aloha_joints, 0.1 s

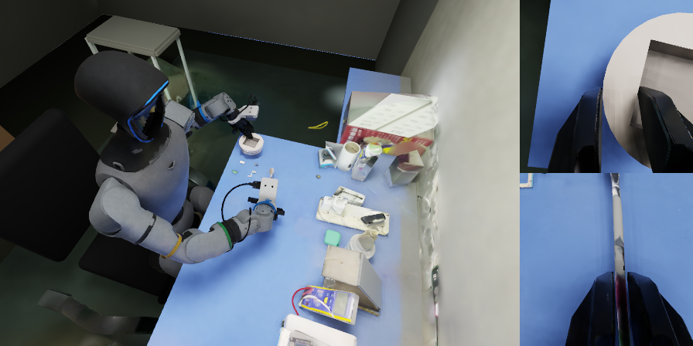R joints -59 -3 55 37 15 17 47, 254 129 39, -9 75 -66, 99 13 1, 8. L joints 21 26 54 -30 17 67 -70, 122 359 65, 58 7 -81, 14 -99 1, 20. Camera 341 -273 782, -16 54 -82, 96 29 1
[0.366, 0.446, 0.941, -0.531, 0.297, 1.162, -1.221, 0.25, -1.025, -0.045, 0.964, 0.647, 0.265, 0.305, 0.812, 0.10]

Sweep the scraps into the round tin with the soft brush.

[0.416, 0.400, 0.977, -0.559, 0.280, 1.117, -1.237, 0.00, -0.981, -0.080, 0.978, 0.524, 0.265, 0.375, 0.783, 0.00]
